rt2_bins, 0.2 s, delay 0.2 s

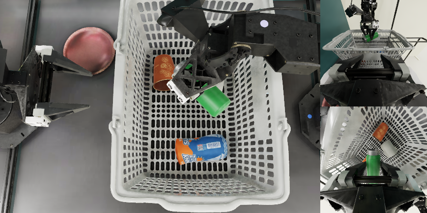R 27 -51 242, 0 20 -98, 66 -74 -15, 47. L -2 174 265, 0 -99 -16, -100 0 1, 61. Camera -162 9 794, 24 2 -97, 2 -100 -1

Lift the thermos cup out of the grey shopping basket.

0 131 131 135 129 136 100 247 128 128 128 128 128 128 0
